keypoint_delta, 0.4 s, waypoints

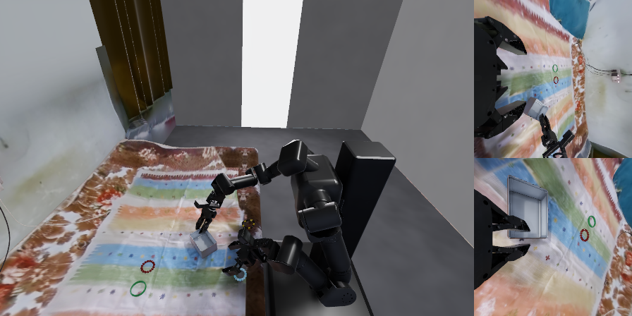R -231 1112 914, -46 81 -36, -60 1 80, 6. L -63 931 602, -81 56 17, 20 1 98, 79. Camera 1173, 0 54 84, 100 0 0

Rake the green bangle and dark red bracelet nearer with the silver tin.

R539433532513500481484500518 L449551592558537495543535605
